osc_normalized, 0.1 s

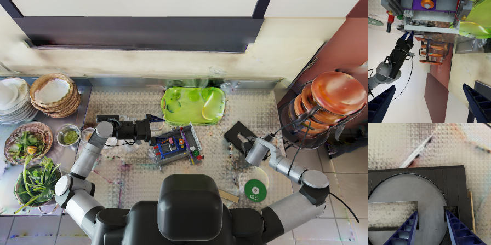R 393 -438 15, 34 -36 -87, -73 -68 -1, 44. L 439 74 212, 15 -91 -38, 96 22 -15, 102. Camera 44 -2 1171, 41 -2 -91, 0 -100 2

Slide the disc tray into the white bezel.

[0.000, 0.002, 0.003, 0.000, 0.000, 0.000, 0.14, 0.000, 0.000, 0.000, 0.000, 0.000, 0.000, -0.99]
